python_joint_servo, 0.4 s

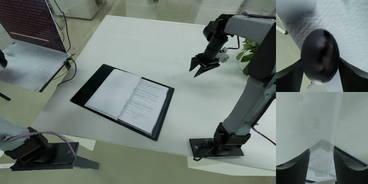R joints -2 112 95 -74 0 71, 355 -330 108, -3 0 -100, -96 -29 3, 43. L joints 35 99 94 -52 -3 -6, 339 593 202, 42 37 -83, 66 -75 1, 59. Camera -83 0 563, 57 -4 -82, -4 -100 2
right.servo_j([-0.036, 1.960, 1.660, -1.300, 0.001, 1.244])
right.gripper.move(0.043)
left.servo_j([0.606, 1.723, 1.647, -0.902, -0.060, -0.107])
left.gripper.move(0.059)

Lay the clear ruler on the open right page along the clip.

right.servo_j([0.053, 1.894, 1.596, -1.282, -0.006, 1.212])
right.gripper.move(0.032)
left.servo_j([0.466, 1.564, 1.477, -0.897, -0.111, -0.168])
left.gripper.move(0.040)
